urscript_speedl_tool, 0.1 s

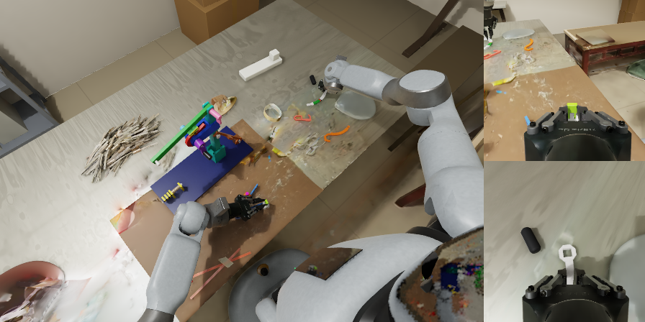R 401 944 826, 17 87 47, 94 0 -34, 14. L 85 901 267, 80 50 33, 39 0 -92, 16. Camera 960, 0 90 44, 100 0 0

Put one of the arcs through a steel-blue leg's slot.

speedl(in_tool([0.033, 0.003, -0.094, 0.00, 0.03, 0.02]), a=5) # right
rq_move(255) # right
speedl(in_tool([0.000, 0.000, 0.000, 0.00, 0.00, 0.00]), a=5) # left
rq_move(255) # left
